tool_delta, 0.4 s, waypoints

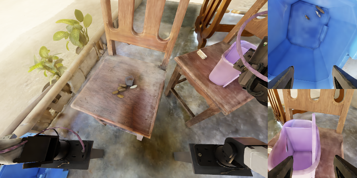R 445 293 289, 72 27 64, 67 -1 -75, 52. L -607 631 -12, 1 100 1, 97 -1 22, 49. Camera 1034, -2 86 51, 100 2 0

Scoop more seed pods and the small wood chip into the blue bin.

R500500500500500500501 L591570436493497532499
